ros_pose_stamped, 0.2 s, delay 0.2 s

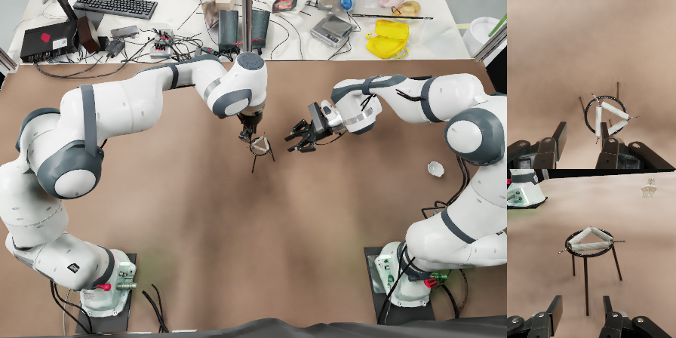R 442 -141 122, -16 83 -54, 99 14 -7, 47. L 410 13 243, -1 0 -100, 91 -41 0, 40. Camera -146 28 1152, 42 -2 -91, -3 -100 1
right_pose: {position: {x: 0.4422, y: -0.1412, z: 0.1216}, orientation: {x: -0.587, y: -0.651, z: -0.292, w: 0.383}}
right_gripper: {position: 0.0466}
left_pose: {position: {x: 0.4102, y: 0.0126, z: 0.2429}, orientation: {x: -0.841, y: -0.542, z: 0.003, w: 0.001}}
left_gripper: {position: 0.0404}

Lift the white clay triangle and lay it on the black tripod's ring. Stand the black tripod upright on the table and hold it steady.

finished: true
